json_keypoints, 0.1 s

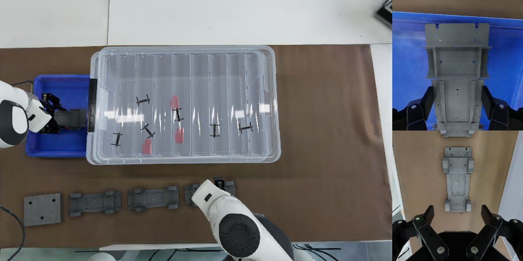R 317 -61 131, 0 1 -100, 100 6 0, 87. L 610 518 63, -1 -1 -100, -100 -4 1, 67. Camera 444 8 858, 14 0 -99, -1 -100 0
{"right": {"points": [317.2, -61.6, 250.5, 263.5, -64.0, 130.6, 370.3, -57.4, 130.4]}, "left": {"points": [611.3, 519.3, 183.4, 566.5, 516.2, 63.8, 653.7, 519.3, 62.9]}}

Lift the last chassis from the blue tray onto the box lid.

{"right": {"points": [317.1, -61.7, 250.4, 263.2, -64.1, 130.5, 370.5, -57.4, 130.3]}, "left": {"points": [607.4, 519.7, 272.7, 583.4, 518.3, 152.8, 630.9, 520.1, 152.7]}}
